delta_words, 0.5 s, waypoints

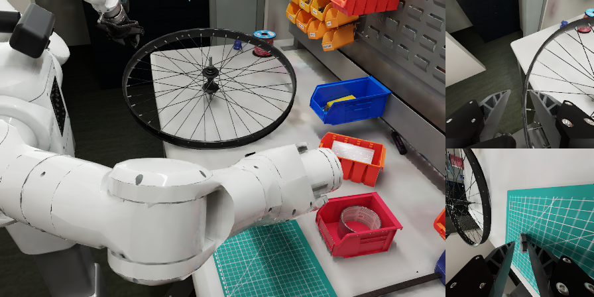R 49 621 667, -29 71 64, 29 71 -65, 22. L -310 483 1213, 7 82 57, 97 7 -22, 36. Camera 653, 0 60 80, 100 0 0

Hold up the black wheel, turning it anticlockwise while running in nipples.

R right 11 near 22 tipaway 0 open 1 L down 1 tipaway 0 open 1
